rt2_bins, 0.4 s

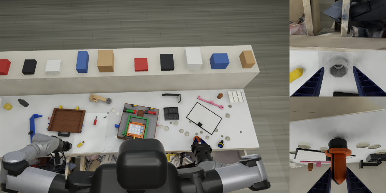R 277 -391 63, 72 -10 -69, 14 99 1, 26. L 257 471 20, 1 0 -100, -7 100 0, 56. Camera -1 -26 1341, 42 -2 -91, -4 -100 1

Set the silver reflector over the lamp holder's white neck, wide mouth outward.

0 128 128 128 128 128 128 255 128 128 128 128 128 127 216
